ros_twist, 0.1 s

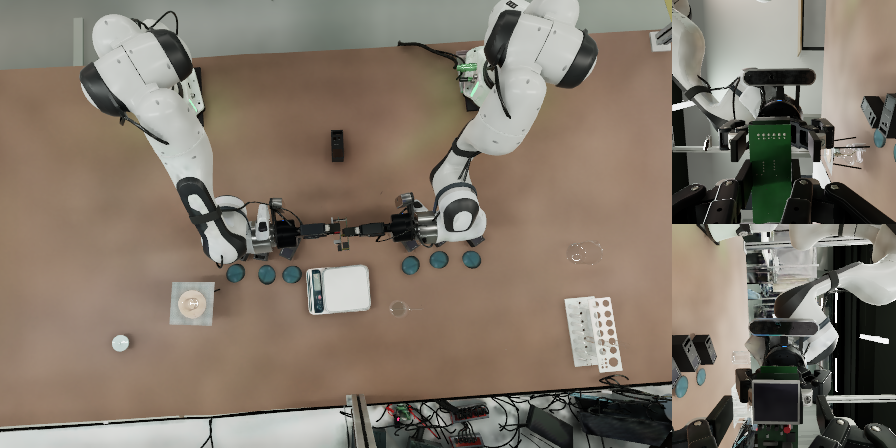R 462 -18 284, -3 100 0, 0 0 100, 74. L 474 8 285, 2 -100 -1, -4 1 -100, 34. Camera 584 -39 1525, -11 1 -99, 7 100 0

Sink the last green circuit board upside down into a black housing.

right_twist: {linear: {x: -0.007, y: -0.026, z: 0.018}, angular: {x: 0.00, y: 0.00, z: 0.00}}
right_gripper: {position: 0.074}
left_twist: {linear: {x: 0.003, y: 0.009, z: 0.008}, angular: {x: 0.00, y: 0.00, z: 0.00}}
left_gripper: {position: 0.000}
